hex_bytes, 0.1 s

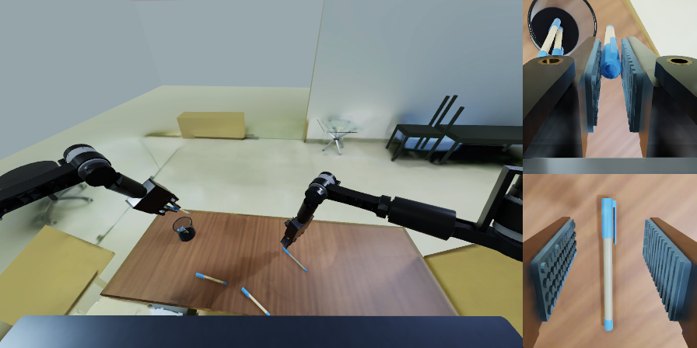R 119 727 417, -11 99 13, 76 0 65, 40. L -357 564 479, 6 88 46, 62 -39 68, 11. Base. Camera 820, 0 63 78, 100 1 0

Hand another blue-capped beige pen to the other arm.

78F7F08558097A680880A82B7E58578987B37EAEA9800800800
